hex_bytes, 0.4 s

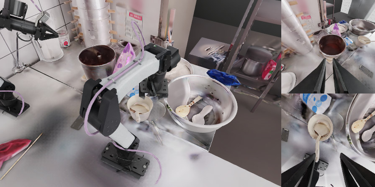R 55 568 544, -5 97 24, 100 5 2, 58. L -412 472 869, 81 48 32, 38 -1 -93, 15. Camera 783, 1 71 70, 100 -2 0

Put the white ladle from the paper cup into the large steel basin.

79D6FB80A85C7A776B572800800800800800800D64
